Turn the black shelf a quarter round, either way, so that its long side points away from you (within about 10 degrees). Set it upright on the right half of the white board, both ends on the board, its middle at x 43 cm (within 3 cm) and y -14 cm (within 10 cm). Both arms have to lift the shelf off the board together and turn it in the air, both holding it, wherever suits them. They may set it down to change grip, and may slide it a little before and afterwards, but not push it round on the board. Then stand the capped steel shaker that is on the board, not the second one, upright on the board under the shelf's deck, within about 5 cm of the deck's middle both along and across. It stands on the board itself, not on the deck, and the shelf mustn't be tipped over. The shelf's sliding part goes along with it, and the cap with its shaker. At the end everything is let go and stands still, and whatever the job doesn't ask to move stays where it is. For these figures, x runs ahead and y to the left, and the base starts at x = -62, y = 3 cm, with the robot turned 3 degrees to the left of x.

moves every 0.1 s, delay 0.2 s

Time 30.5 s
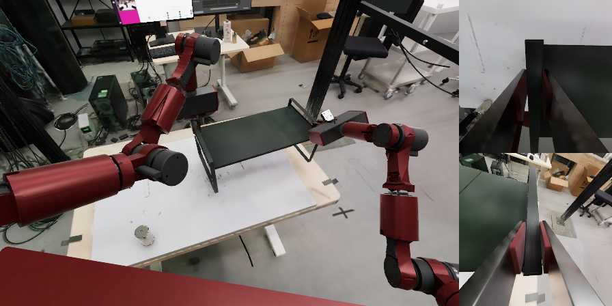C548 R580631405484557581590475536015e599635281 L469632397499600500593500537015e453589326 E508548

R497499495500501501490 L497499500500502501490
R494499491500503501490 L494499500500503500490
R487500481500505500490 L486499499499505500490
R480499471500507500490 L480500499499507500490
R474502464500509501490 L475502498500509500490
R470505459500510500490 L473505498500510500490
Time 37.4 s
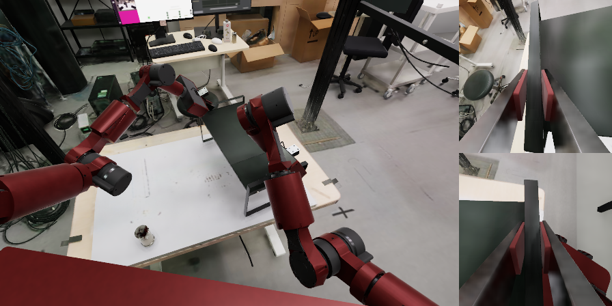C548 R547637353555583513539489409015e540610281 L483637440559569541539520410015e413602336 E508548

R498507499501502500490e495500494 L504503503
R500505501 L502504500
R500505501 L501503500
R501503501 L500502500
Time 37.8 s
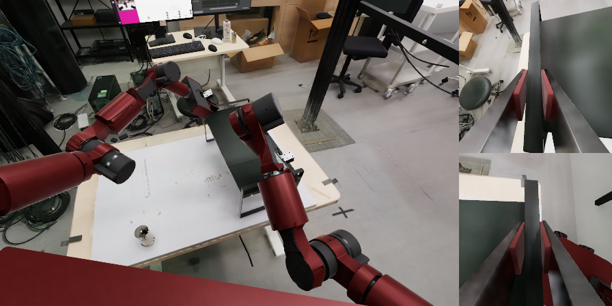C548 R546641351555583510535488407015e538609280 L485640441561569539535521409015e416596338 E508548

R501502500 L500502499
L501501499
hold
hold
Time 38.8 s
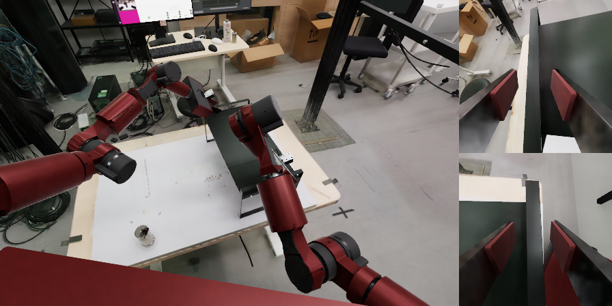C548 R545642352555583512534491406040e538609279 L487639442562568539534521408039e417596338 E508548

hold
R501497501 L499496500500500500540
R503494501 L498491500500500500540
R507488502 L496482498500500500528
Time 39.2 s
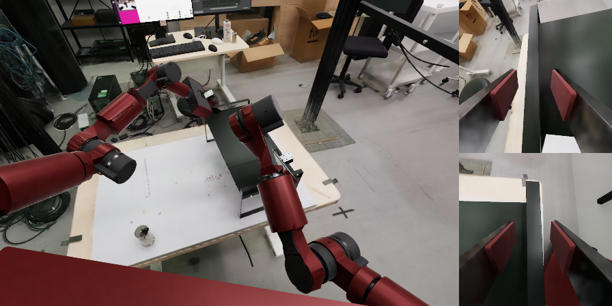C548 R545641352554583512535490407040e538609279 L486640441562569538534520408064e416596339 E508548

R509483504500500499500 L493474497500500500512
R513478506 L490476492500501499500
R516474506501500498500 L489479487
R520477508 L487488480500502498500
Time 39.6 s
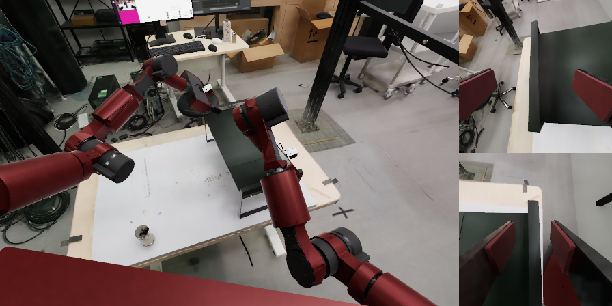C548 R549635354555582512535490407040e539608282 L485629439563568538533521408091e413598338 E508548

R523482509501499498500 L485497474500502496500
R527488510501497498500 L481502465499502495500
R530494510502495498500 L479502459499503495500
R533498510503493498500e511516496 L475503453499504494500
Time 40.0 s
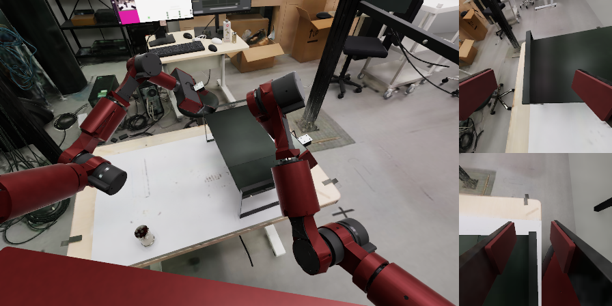C548 R559627357557581514537490408040e543608285 L478626428567564536532519407091e405609332 E508548

R534500510503492498500e512517494 L473502449500504493500
R531500507503491499500 L472503447499503493500
R529500506503489499500 L472504447499503493500e467531463
R525501504503487500500 L472506447499504493500e467528461
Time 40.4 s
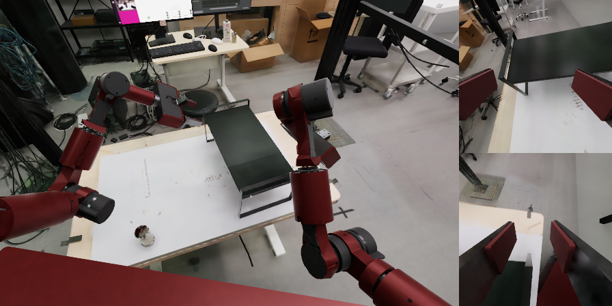C548 R572626361557578524547493412040e548614284 L468626409575558532528516405091e396623321 E508548

R522501503503485500500 L472509447499504493500
R518500501503486501500 L473511447499503493500
R516500500503488501500 L472514447498503493500
R511500500503489501500 L472518447498504493500
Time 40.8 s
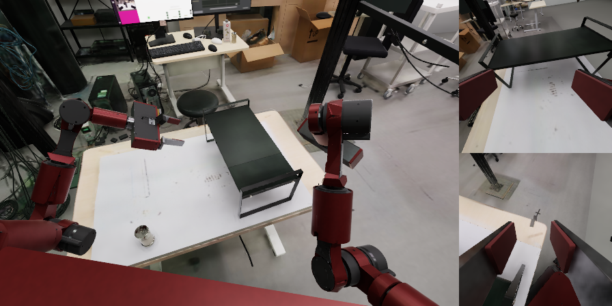C548 R583626363550577541566497425040e556624280 L455628383583548527525512404091e382638301 E508548

R508500499502491501500 L473520447498503493500
R505500498501493501500 L473523447498503493500
R502500498501494501500 L473526447498503493500
R501500499501496500500 L472528447498503493500
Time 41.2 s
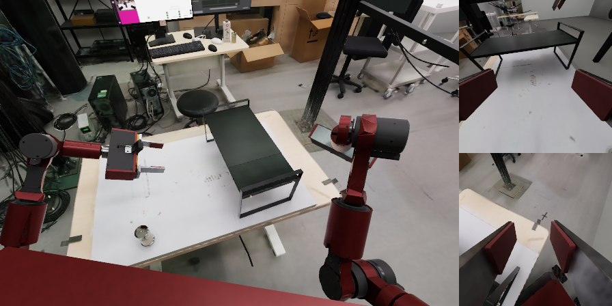C548 R587626363542576549576500435040e560629276 L443636361590539522520508402091e373646277 E508548

R501500499500498500500 L472528446498503493500
L474526447497502493500
L474523449497502493500
L477519455498502494500e490494456
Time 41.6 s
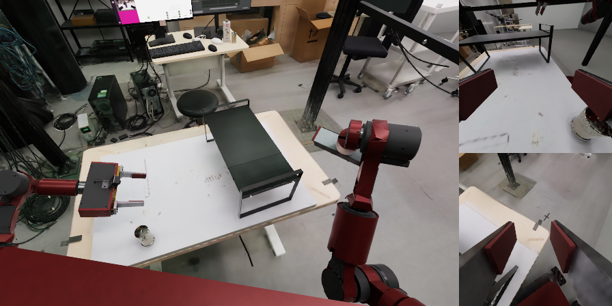C548 R587626363540576552579500439040e561630275 L432646340594531518517505402091e369649255 E508548

L480516461498502495500e492493463
L484513469498502496500
L488510476499501496500
L492507484
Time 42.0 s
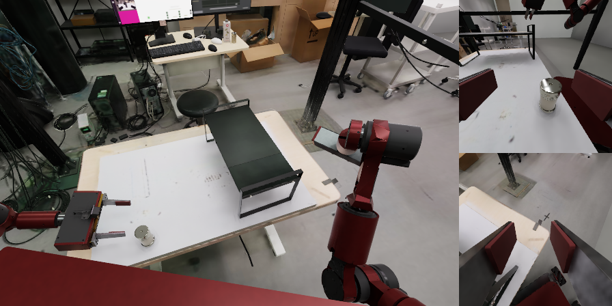C548 R587626363540576552579500439040e561630275 L422655320597522513513501401091e366647236 E508548

L495504491
L498501496
hold
hold
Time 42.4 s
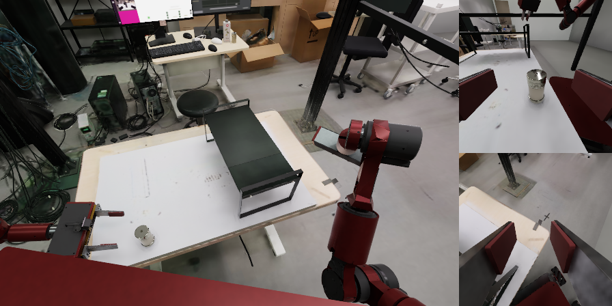C548 R587626363540576552579500439040e561630275 L419657316597521513513501401091e365646231 E508548

hold
L502504501
L505507501
L513516501
L519524501
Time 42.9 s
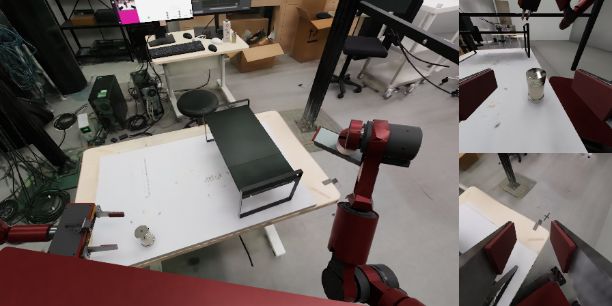C548 R587626363540576552579500439040e561630275 L420658316597521513513501401091e367647231 E508548

L523524502
L525521503499500499500
L522514503499500499478
L518509503500500500478
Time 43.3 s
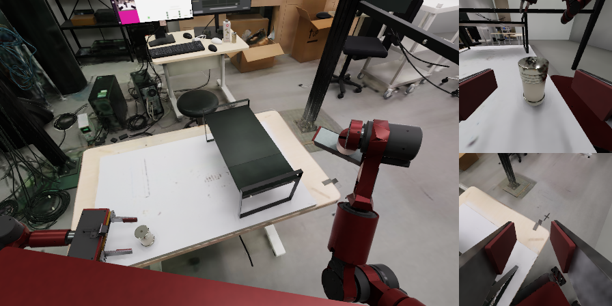C548 R587626363540576552579500439040e561630275 L429669316597520513513500401091e373649231 E508548

L512505502500500500494
L507502501
L503501501500500500460
L501500500500500500460
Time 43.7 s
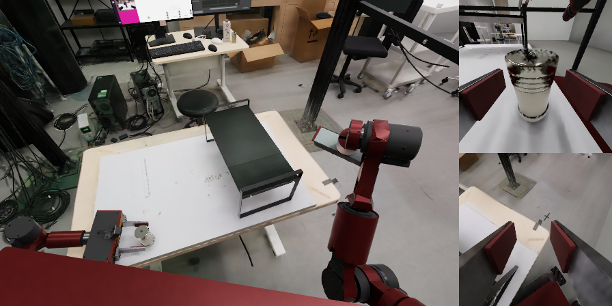C548 R587626363540576552579500439040e561630275 L435672317597520513513500401070e377651232 E508548

L500500500500500500460
L500500500500500500460
L500499500500500500460
L500500500500500500460
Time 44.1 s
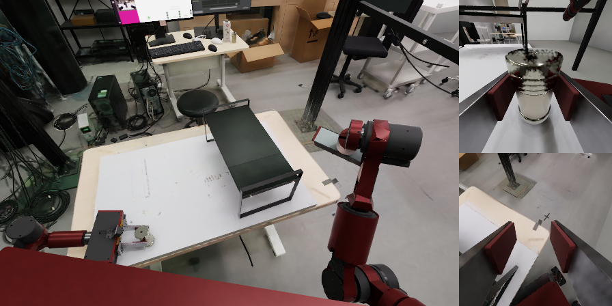C548 R587626363540576552579500439040e561630275 L435672317597520513513500401042e377651232 E508548

L500498500
L500494500
L503490504
L506487508
L511489516500499500490
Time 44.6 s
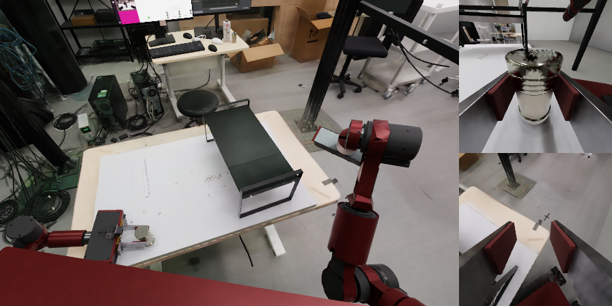C548 R587626363540576552579500439040e561630275 L435670318597520512513499401042e378651233 E508548

L516492523500498500490
L522496531501498500490
L526499538501497500490
L532499547500497500490
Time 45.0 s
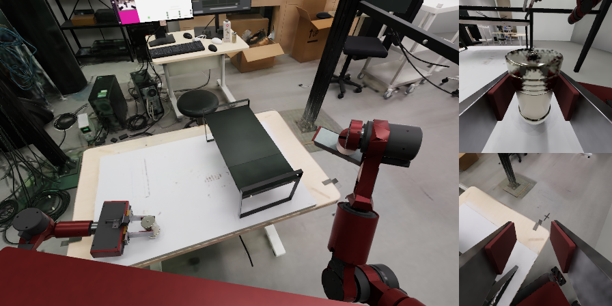C548 R587626363540576552579500439040e561630275 L442667327597520515515500401042e382653240 E508548

L537498552500497500490
L539497556501496500490
L540498557501496500490
L541499556501496500490
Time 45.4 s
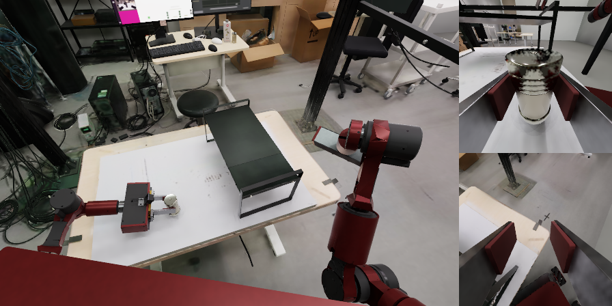C548 R587626363540576552579500439040e561630275 L457667349596521520521499402042e392654256 E508548

L541500556501496499490
L542502552500497499490
L543503547500497500490
L545502541
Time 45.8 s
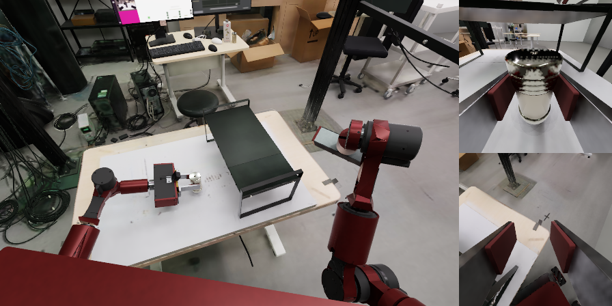C548 R587626363540576552579500439040e561630275 L473668370595520525526499403042e403652273 E508548

L545502536500499500490
L545500530
L545497524501499500490
L538497517
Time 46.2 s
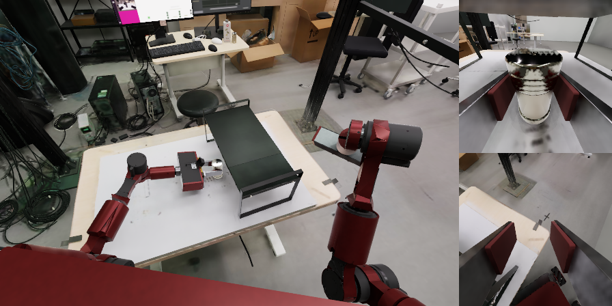C548 R587626363540576552579500439040e561630275 L495671388594521528528499404042e415646290 E508548

L531498511
L524498508
L519498506
L512500504
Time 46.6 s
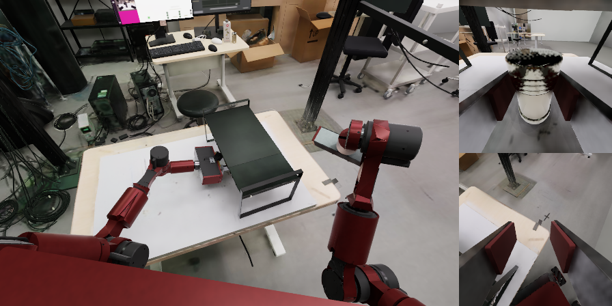C548 R587626363540576552579500439040e561630275 L508671393594521528529499404042e423641296 E508548

L507501502
L503502501
L500503501
L500502500
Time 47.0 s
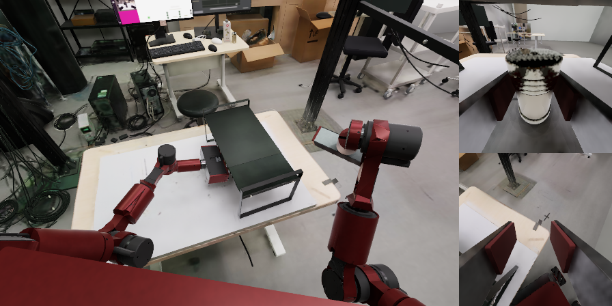C548 R587626363540576552579500439040e561630275 L512671394594521528529500404042e426639299 E508548

L500501500
hold
hold
hold
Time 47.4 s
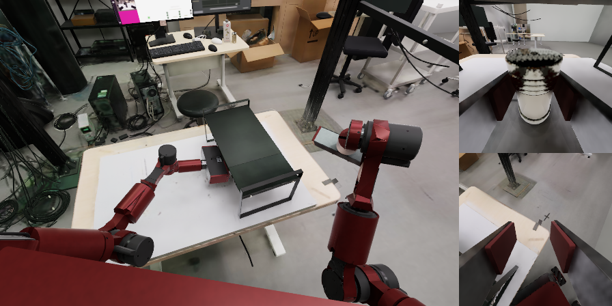C548 R587626363540576552579500439040e561630275 L513671394594520528529500404042e426638300 E508548

hold
L500500500500500500526
L500500500500500500526
L500499500500500500516
hold
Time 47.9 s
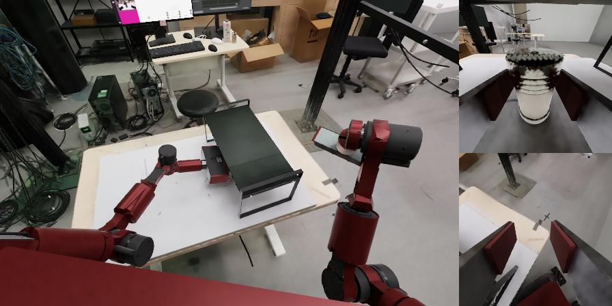C548 R587626363540576552579500439040e561630275 L513672394594520528529500404068e426638300 E508548

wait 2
L494499498
L489500496
L476500492
L463500489
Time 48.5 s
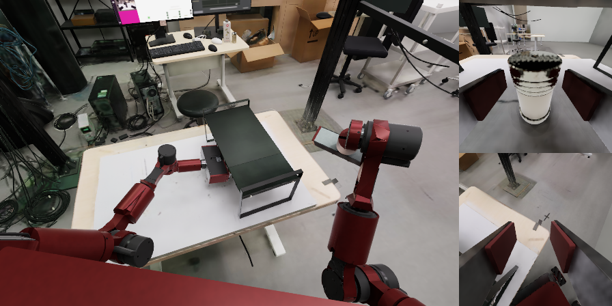C548 R587626363540576552579500439040e561630275 L512671394594520528529500404068e425639298 E508548

L452501484
L443500481
L449495484
L458490487
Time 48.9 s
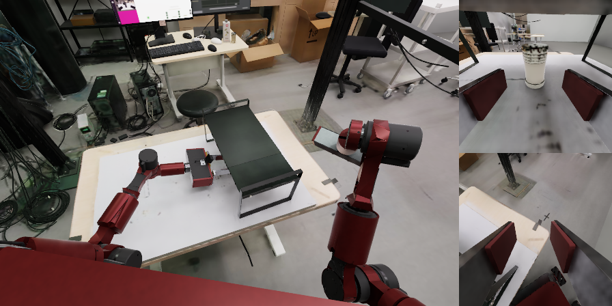C548 R587626363540576552579500439040e561630275 L491671388594520528529500404068e415645291 E508548

L471491491
L483492495
L493495497
L498499499
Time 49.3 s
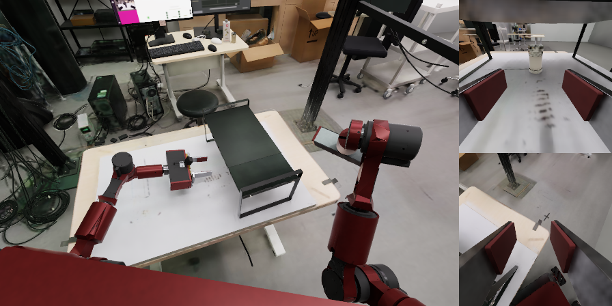C548 R587626363540576552579500439040e561630275 L478667384594520528529500404068e407648285 E508548

hold
hold
hold
hold
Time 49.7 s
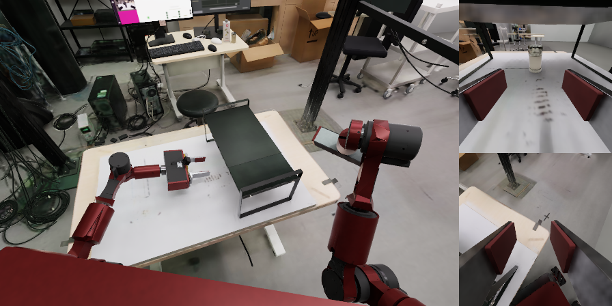C548 R587626363540576552579500439040e561630275 L478667384594520528529500404068e406649285 E508548

hold
hold
hold
hold
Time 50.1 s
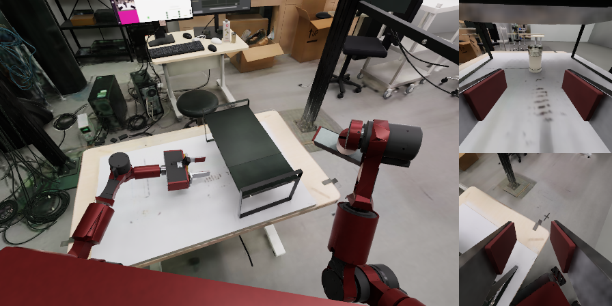C548 R587626363540576552579500439040e561630275 L478667384594520528529500404068e406649285 E508548

hold
hold
hold
hold
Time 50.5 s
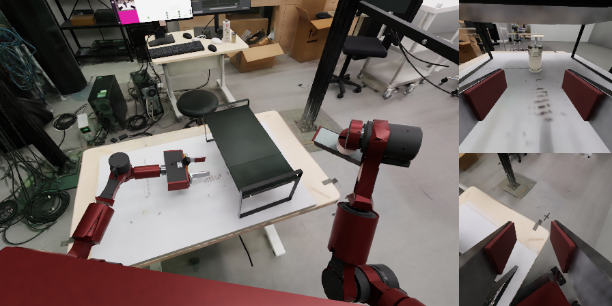C548 R587626363540576552579500439040e561630275 L478667384594520528529500404068e406649285 E508548

done
